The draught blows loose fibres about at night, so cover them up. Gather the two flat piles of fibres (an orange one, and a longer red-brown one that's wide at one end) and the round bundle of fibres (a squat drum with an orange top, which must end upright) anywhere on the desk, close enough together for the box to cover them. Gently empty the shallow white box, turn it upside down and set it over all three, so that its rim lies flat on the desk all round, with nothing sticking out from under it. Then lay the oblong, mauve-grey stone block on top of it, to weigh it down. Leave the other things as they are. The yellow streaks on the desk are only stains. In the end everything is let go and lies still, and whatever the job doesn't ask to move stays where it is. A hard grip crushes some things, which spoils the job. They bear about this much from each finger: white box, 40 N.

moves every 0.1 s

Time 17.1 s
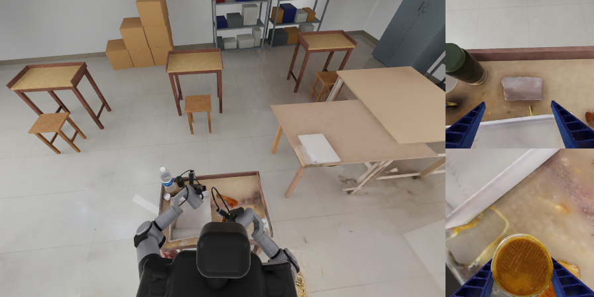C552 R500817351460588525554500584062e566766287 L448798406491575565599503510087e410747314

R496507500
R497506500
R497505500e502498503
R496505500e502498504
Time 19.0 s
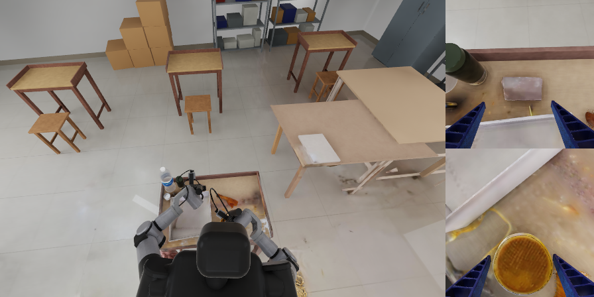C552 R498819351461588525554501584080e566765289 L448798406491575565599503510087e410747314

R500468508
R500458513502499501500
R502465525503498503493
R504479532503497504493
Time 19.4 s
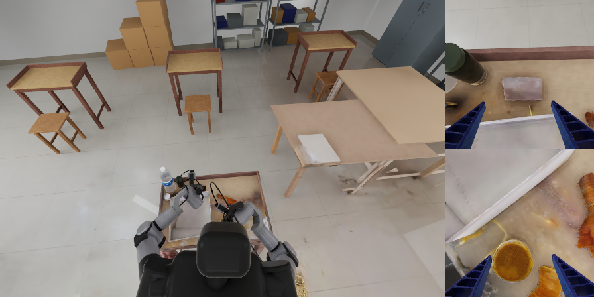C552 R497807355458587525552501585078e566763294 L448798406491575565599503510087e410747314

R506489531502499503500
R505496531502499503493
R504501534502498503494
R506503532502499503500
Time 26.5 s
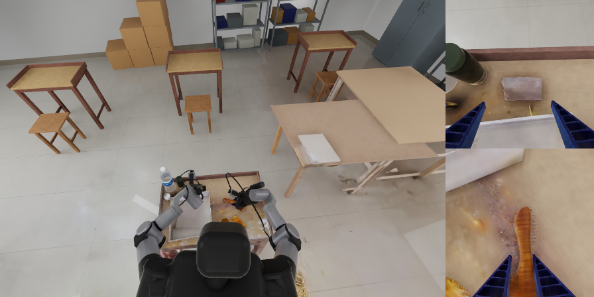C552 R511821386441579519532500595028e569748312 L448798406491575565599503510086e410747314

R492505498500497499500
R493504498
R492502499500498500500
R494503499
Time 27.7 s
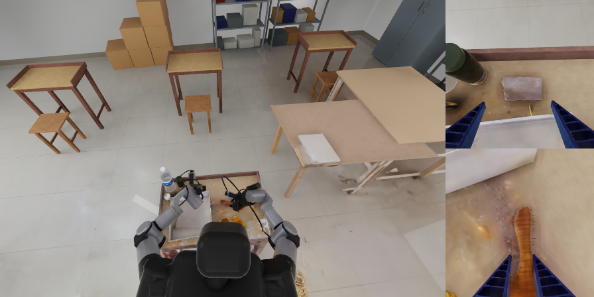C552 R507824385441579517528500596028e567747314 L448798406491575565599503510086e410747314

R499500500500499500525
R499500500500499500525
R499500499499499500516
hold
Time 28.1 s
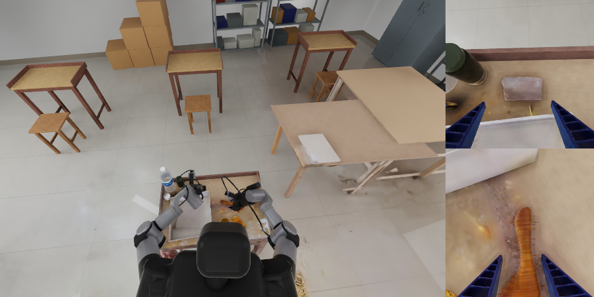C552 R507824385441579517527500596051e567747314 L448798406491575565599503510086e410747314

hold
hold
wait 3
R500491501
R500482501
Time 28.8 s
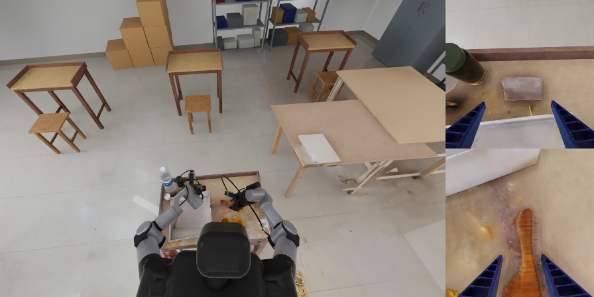C552 R506822385441579516527501596051e568746314 L448798406491575565599503510086e410747314

R504471501
R507466500
R508465500
R516471499
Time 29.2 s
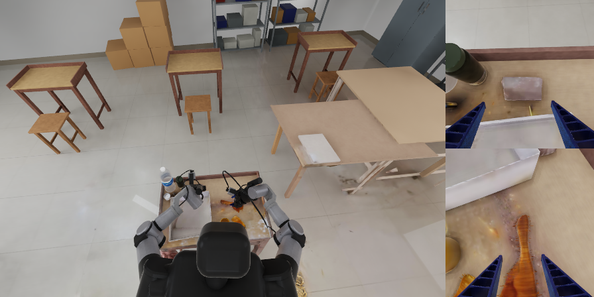C552 R509809385441579516527501596051e575743314 L448798406491575565599503510086e410747314

R526477498
R531482497
R532487496
R534491496
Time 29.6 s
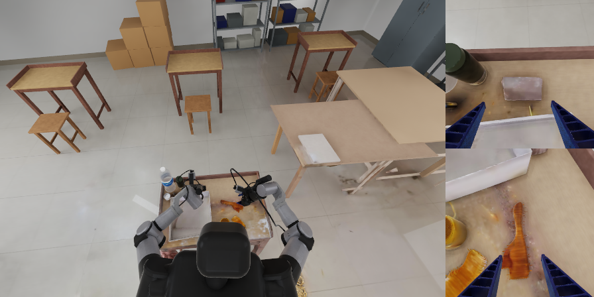C552 R521802384441579516526500596051e583739312 L448798406491575565599503510086e410747314

R537494495
R537493496 L504501496500500500494
R537494496 L508502491500500500494
R537494496 L511503488
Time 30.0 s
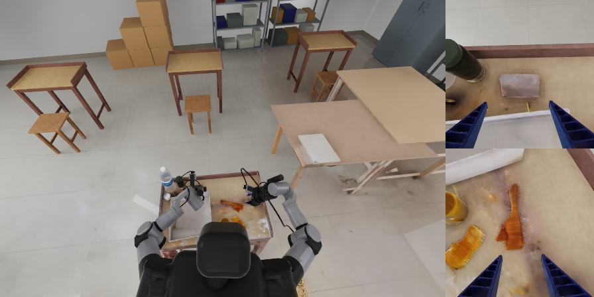C552 R534799383441579516526500597051e589737308 L449798404491575565599503511081e411747314

R537494495 L516504482501500500486
R537494496 L522505476502499500486
R537494495500503498500 L527507472502500500492
R522497497500503499500 L516504484
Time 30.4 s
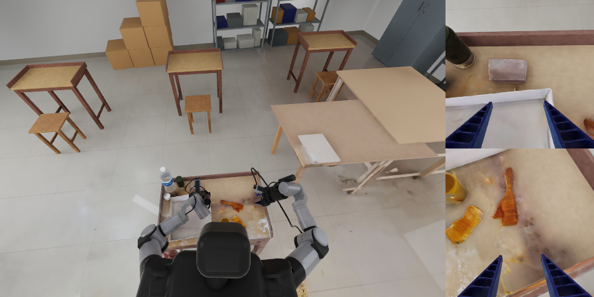C552 R548796381442579517528500596051e594733305 L457800396490574567599503512068e414752311

R507499498 L505501495
hold
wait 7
R505499501500503500500 L506502493501500500495
R510498501501505501500 L512503487501500500495
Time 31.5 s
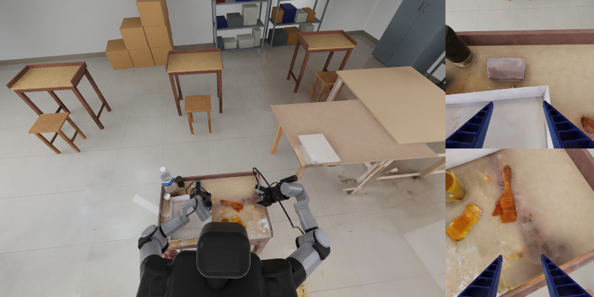C552 R551796381442579519531500595051e596733303 L460800393490573568599503512065e415753310

R517497500501508501500 L521508476500501500486
R520497500501510502500 L524507473501500500488
R520496501501510502500 L526508471501500499493
R523496500501512502500 L524514474501501499487
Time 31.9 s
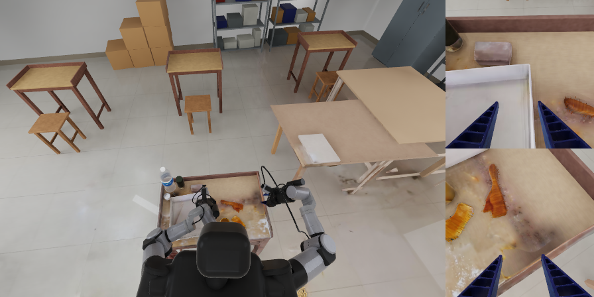C552 R559794382443577528544499590051e600733297 L469803384490571570599502513050e419757307

R526495500501513502500 L522520475501501500487
R520497499501509502500 L516517481500500500493
R518496500501509502500 L506520490499500500489
R520496501501510502500 L500523498500500501490
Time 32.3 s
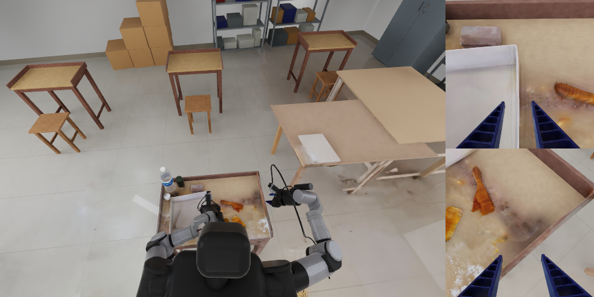C552 R568792382446575538557499582051e604732291 L474809379490570571599502512034e423761304

R520496501501510502500e504503487 L499525498499500501494
R511498500500506501500e501505493 L500515498
R502500499 L499512498500500500490
L500512498500500500490
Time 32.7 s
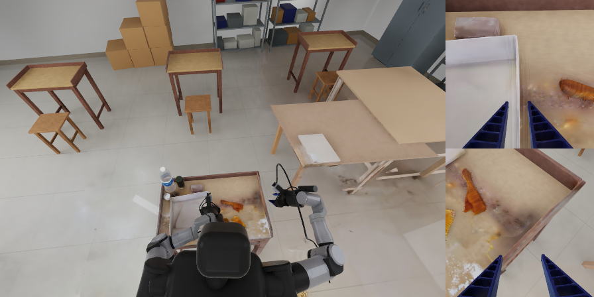C552 R572791382448575542562499578051e605733289 L474814379490570571599502512027e423762302

L500514497499500501494
L501511499
L500509498
L500508498
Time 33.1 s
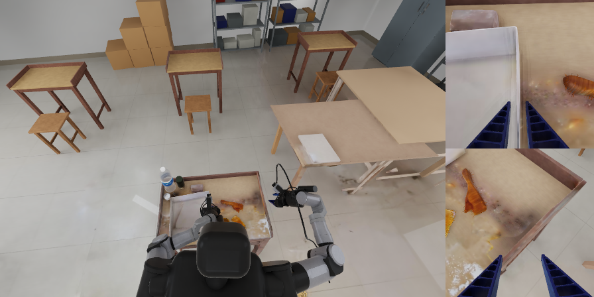C552 R572792382448575542563500578051e605733289 L474818379489570570599503513021e424762301

L500508498
L500508498
L500508498
L501506499
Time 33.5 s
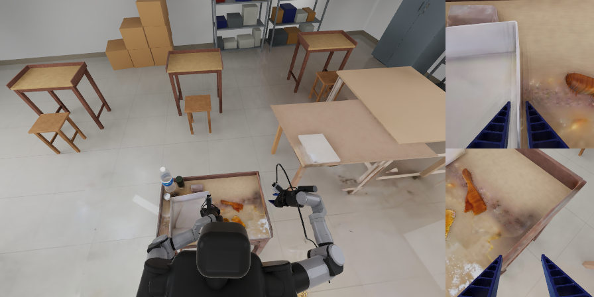C552 R572792382448575542563500578051e605733289 L473821379489570570599503513021e424763301

L501504499e498498503
L501502499e498498503
hold
L500502498
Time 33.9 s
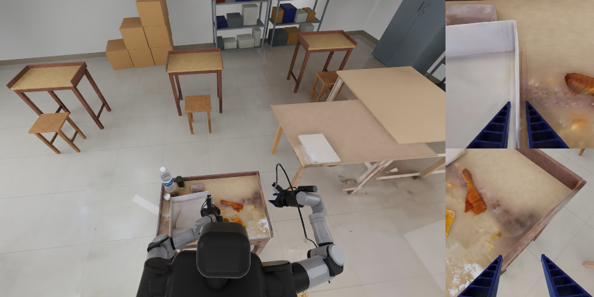C552 R572792382448575542563500578051e604733289 L474821378489570570599503512021e424762302

L500502498
L500502498
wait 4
L500500500500500499479
L500500500500500499479
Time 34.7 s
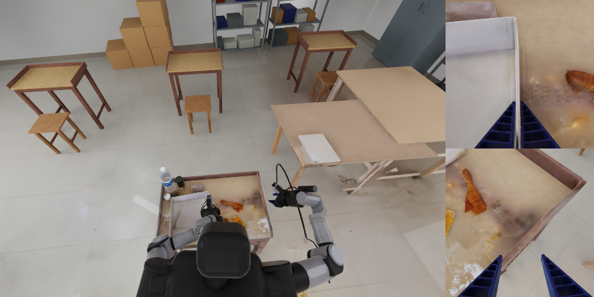C552 R572792382448575542563500578051e604733289 L474822378489571570599503512009e424762301

L500499501500500500492
hold
hold
hold
L501490500500500498497
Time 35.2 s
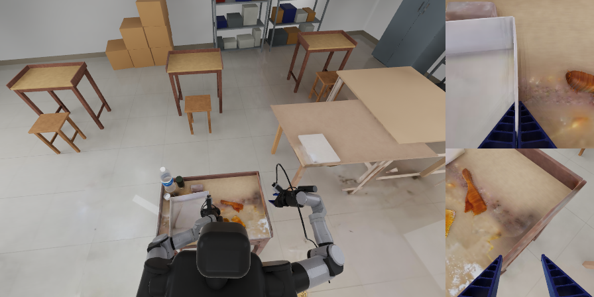C552 R572792382448575542563500578051e604733289 L474822378489571570599503512004e424762302

L501481500500500496497
L504464501501501490497
L506453501502501484497
L509446502503500481497
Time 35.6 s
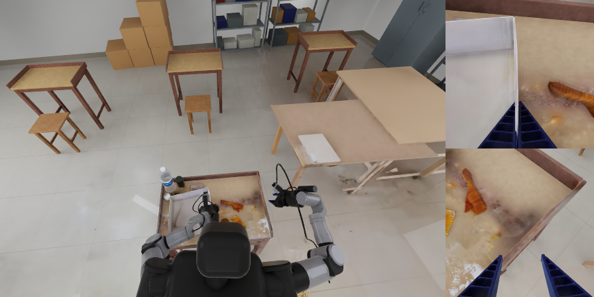C552 R572792382448575542563500578051e604733289 L475806378502570571598486512004e416760301

L511446500502500481497
L513445501502500480497
L513444501502500480497
L514445501502501481497
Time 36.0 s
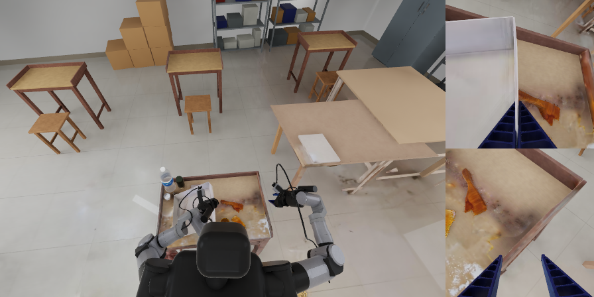C552 R572792382448575542563500578051e604733289 L481785378521565573591459511004e411758301

L515447501502501481497
L516449502502500480497
L516451502502500480497e504503498
L516455501502500480497e506506496
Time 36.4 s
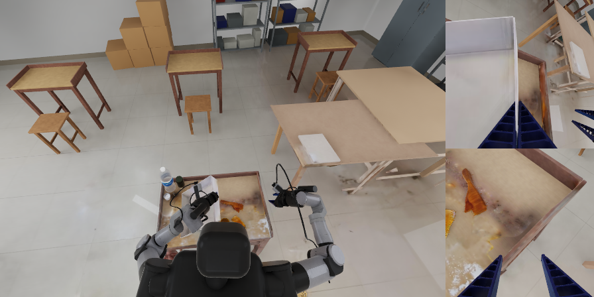C552 R572792382448575542563500578051e604733289 L488765379539554574575435508004e411758301

L516459500502500481497
L516463500502500481497
L517465500502500480497
L516472500501500480497
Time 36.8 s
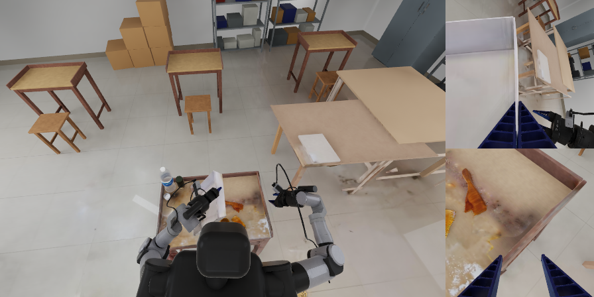C552 R572792382448575542563500578051e604733289 L495750380552539576554416506004e414761298

L516476500501501481497
L516482500501500481497
L515486500501500480497
L514492500500500481497
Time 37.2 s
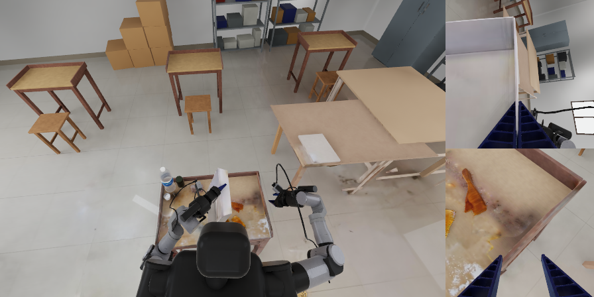C552 R572792382448575542563500578051e604733289 L501742380561520577529404502004e418766291

L513496500500500481497
L514499500501500481497
L513503500500501481497e504507480
L513503500500501481497e503505484
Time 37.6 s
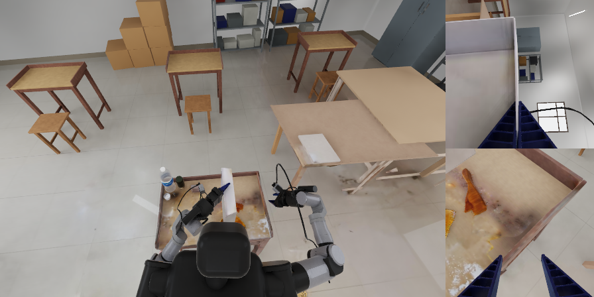C552 R572792382448575542563500578051e604733289 L507740380564500576501400499004e422770283

L513502499500500482497
L512506499500500481497
L511510499501501481497
L509522500500501482497
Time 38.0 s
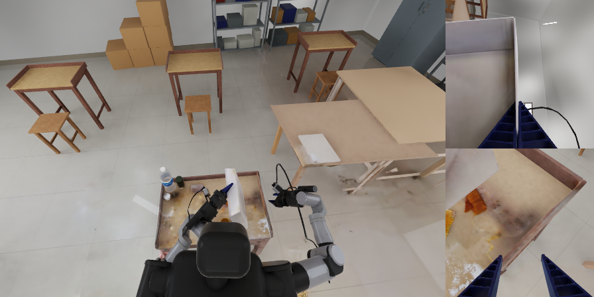C552 R572792382448575542563500578051e604733289 L511740380563482576476403497004e425771278

L509528499500501482497
L506534500500501484497
L504533499500501487497
L503530500500501491497
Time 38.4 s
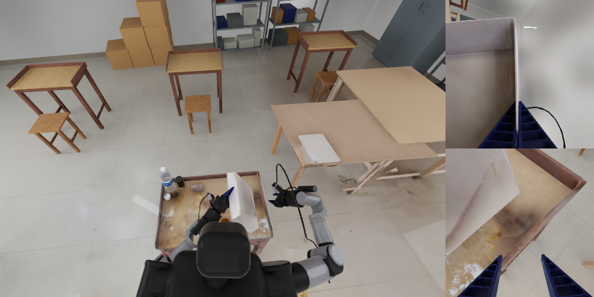C552 R572792382448575542563500578051e604733289 L512753380556465575452412495004e425771281

L503520500500500494497
L502515499
L502513498
L502512499
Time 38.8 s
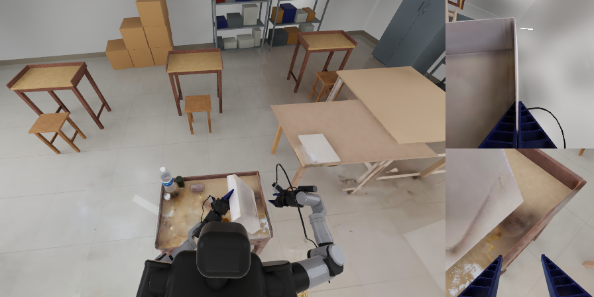C552 R572792382448575542563500578051e604733289 L513759380554463575449414495004e427771283

L502509499e499497509
L501507499500501499497e498497509
L502506499
L502506499
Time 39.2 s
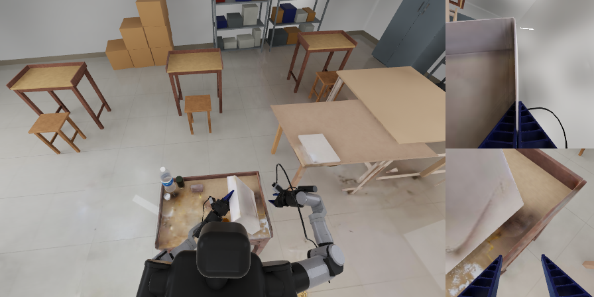C552 R572792382448575542563500578051e604733289 L513762381555463575448415495004e426770285

L502505499
L501506499
L501503499
L502501499
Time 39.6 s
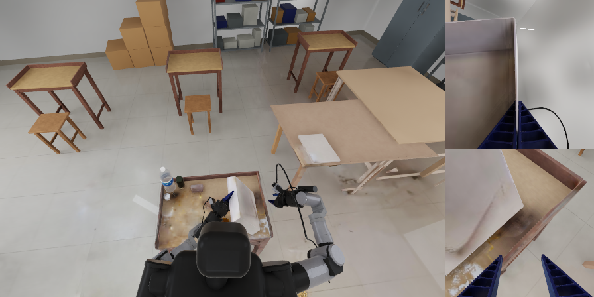C552 R572792382448575542563500578051e604733289 L512764381555463575448415495004e427770286

L502499499
L502499499
L501499499
L501499498
hold
Le498498504
Le498498504
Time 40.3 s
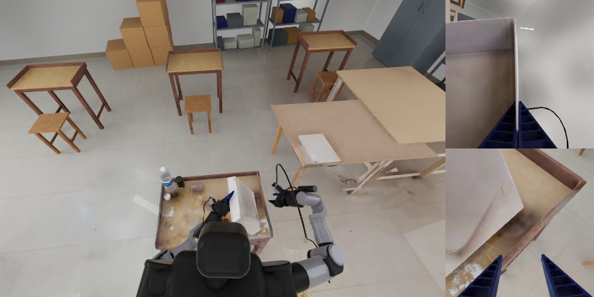C552 R572792382448575542563500578051e604733289 L513764380555462575448415495004e427770286

hold
hold
hold
hold
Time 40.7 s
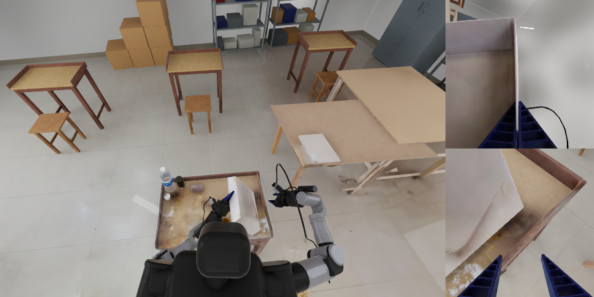C552 R572792382448575542563500578051e604733289 L513764380555462575448415495004e426769287

L500502501500500503514
L501503500500500506505
L501502500500500512516
L500502500499500517511
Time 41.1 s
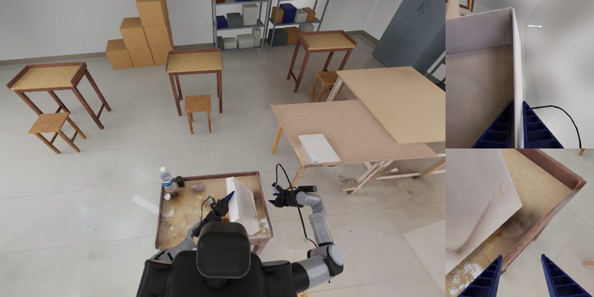C552 R572792382448575542563500578051e604733289 L514765380560471575460408496017e423769285

L493504500499500519525
L488505500499499519518
L485510500499499519526
L485512499500500518517
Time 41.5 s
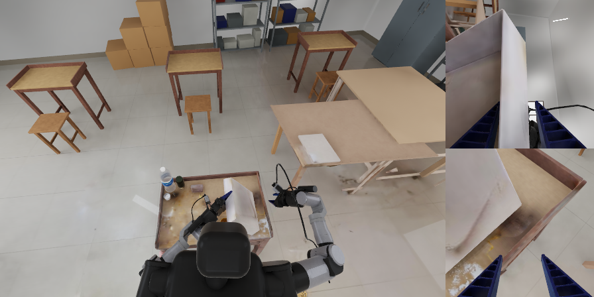C552 R572792382448575542563500578051e604733289 L510769380565490575487401498049e417769280

L483517500500500519526
L483519500499500520518
L484523500499500520526
L484526500500500519517
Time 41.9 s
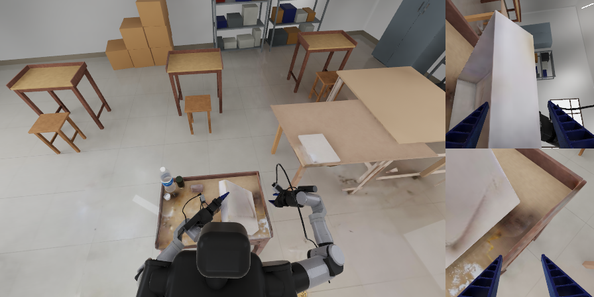C552 R572792382448575542563500578051e604733289 L503777380565510575516401500082e414769277

L483531499500500519525
L483533499499499519517e502502492
L490520499499499512510e504503493
L490519499499500509500
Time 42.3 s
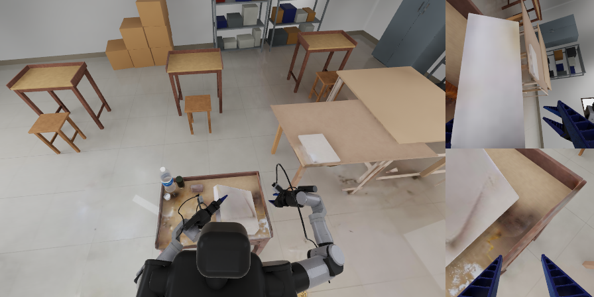C552 R572792382448575542563500578051e604733289 L498788379561525575537407501103e413769275

L486527500500500512500
L485533500499500513500
L487533498499500512500
L487536498499500514500
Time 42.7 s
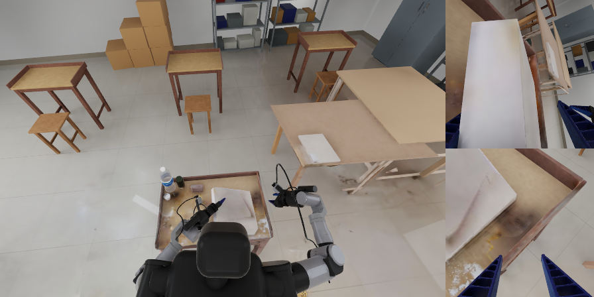C552 R572792382448575542563500578051e604733289 L492800379555536575553415502103e412768274

L489532498499500511500
L492527499499501505500
L492529499
L487520499e495498498
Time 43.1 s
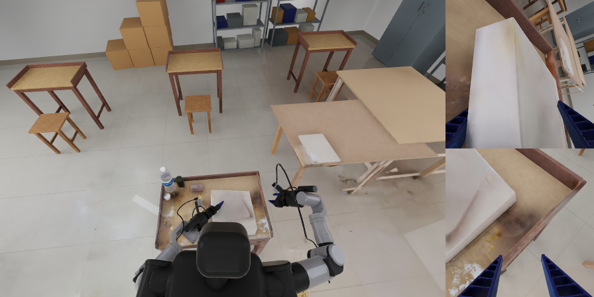C552 R572792382448575542563500578051e604733289 L489809379553540575558419502103e412768275

L483509498e490497496
L480502500
L481501499
L482500499
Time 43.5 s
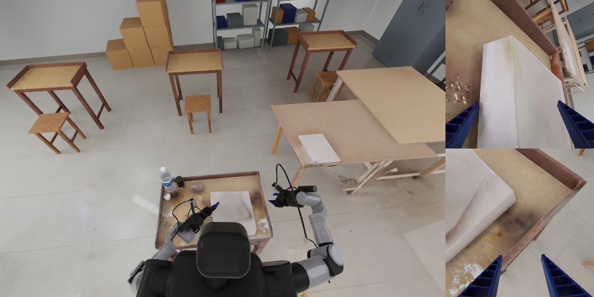C552 R572792382448575542563500578051e604733289 L481811378553540575559419502103e406766274

L483501498
L481502498
L479502497
L472497499499500505500
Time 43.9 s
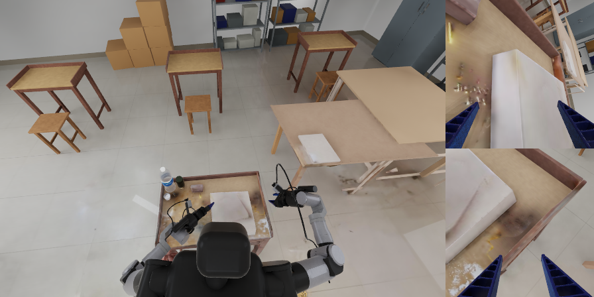C552 R572792382448575542563500578051e604733289 L472811378552541574560420502103e399762274

L468492501498500509500
L477491503499500507500
L480487504498501511500
L476483505497501516500
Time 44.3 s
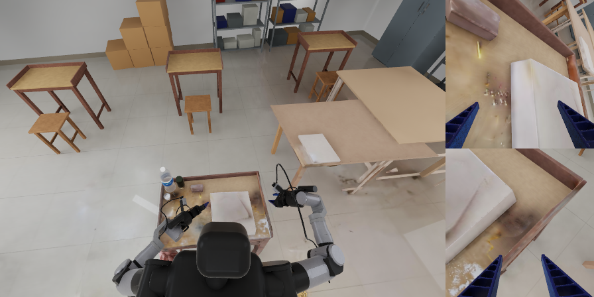C552 R572792382448575542563500578051e604733289 L463809377547551572569428505103e393758274

L477479516499501519500
L482487519498501519500
L488494528498502519500
L491502533497502519500
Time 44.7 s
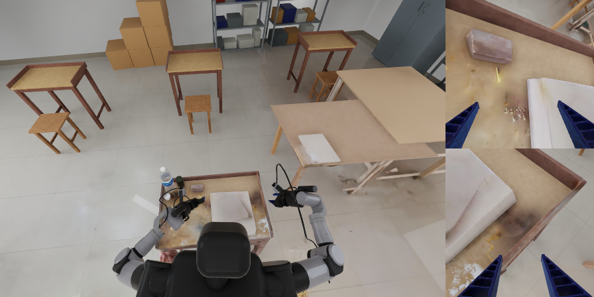C552 R572792382448575542563500578051e604733289 L455803385532564569586450506103e391753286

L492506535497501520500
L491507535497501520500
L492507532497501518500
L492506527498501515500
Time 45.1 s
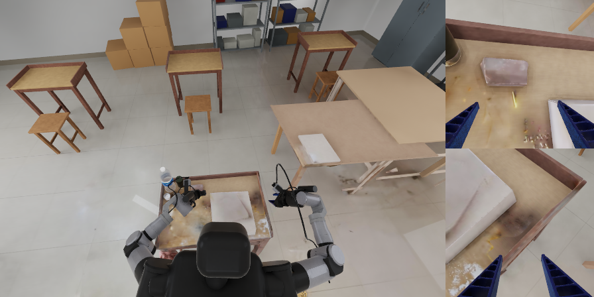C552 R572792382448575542563500578051e604733289 L451806400513575565597477506103e401749304

L494506521498501512500
L496504512498500507500
L496503510499500506500
L495504510499500507500
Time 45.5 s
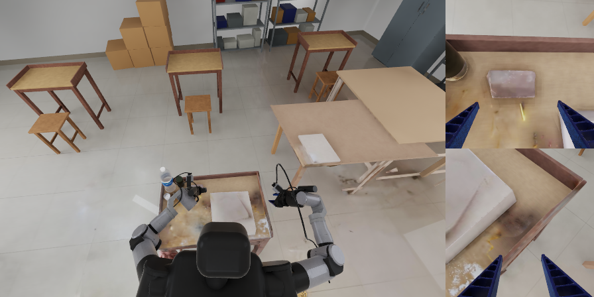C552 R572792382448575542563500578051e604733289 L450807405506577564599487506103e406747310

L496503510498500507500
L497503508498500505500
L497502507499500504500
L497503505499500504500
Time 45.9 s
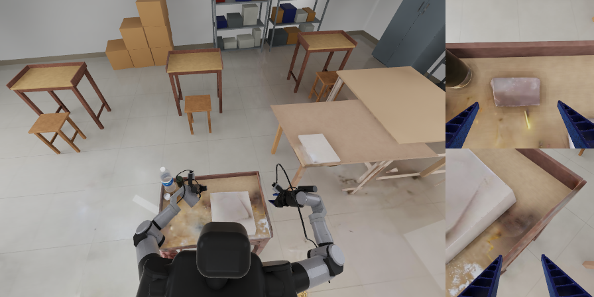C552 R572792382448575542563500578051e604733289 L448807409500578562600495506103e410746315

L497502505499501504500
L497503505499501504500
L497503505499500503500
L499502503
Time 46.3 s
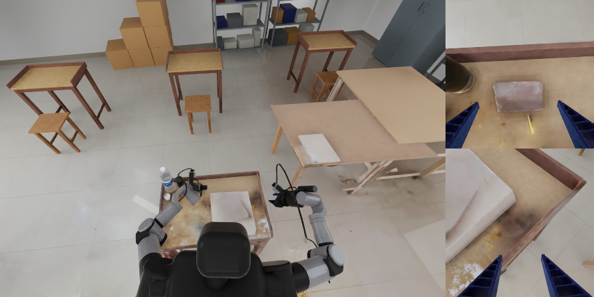C552 R572792382448575542563500578051e604733289 L448808411497579562600499505103e412745317

L498501501
hold
L498501500
L498501500
L498501500
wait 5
L500507503
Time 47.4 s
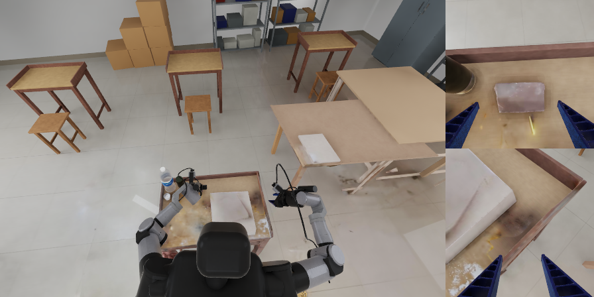C552 R572792382448575542563500578051e604733289 L447808412497579562600500506103e413745317

L500513506
L500519507
L500519507
L499517506
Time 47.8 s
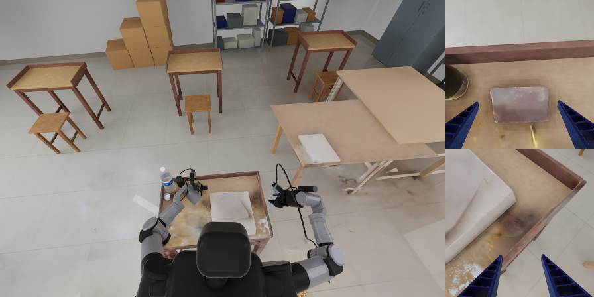C552 R572792382448575542563500578051e604733289 L447815414497579561600499505103e417746318

L500512504
L499510502
L501510501
L500509500
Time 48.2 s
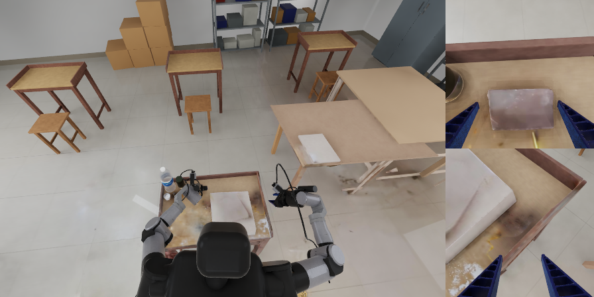C552 R572792382448575542563500578051e604733289 L447819415497579561600500506103e419746318

L501507500
L500506500
L501506499
L500506500
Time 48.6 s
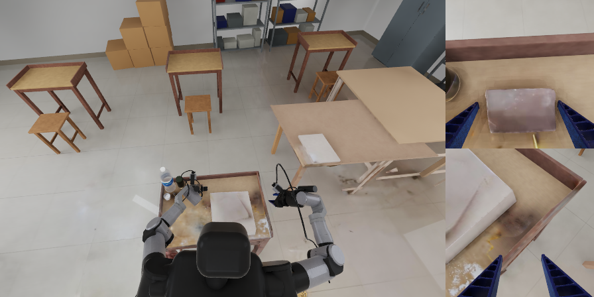C552 R572792382448575542563500578051e604733289 L447822415497579562600500506103e420747318

L500506499
L500504499
L501502499
hold
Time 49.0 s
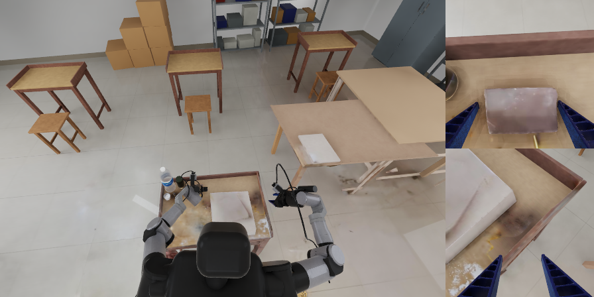C552 R572792382448575542563500578051e604733289 L447823415497579561600500506103e421747318

hold
hold
L501501500500499500460
L501500500500499500460
L500500500500500500460
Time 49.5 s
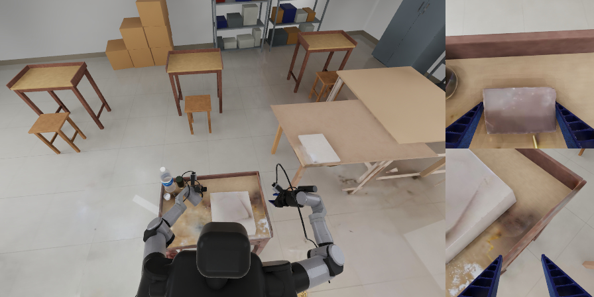C552 R572792382448575542563500578051e604733289 L447823415496579561600500506090e421747318

L500500500500500500460
L500500500500500500460
L500491500
L500482500500501500490
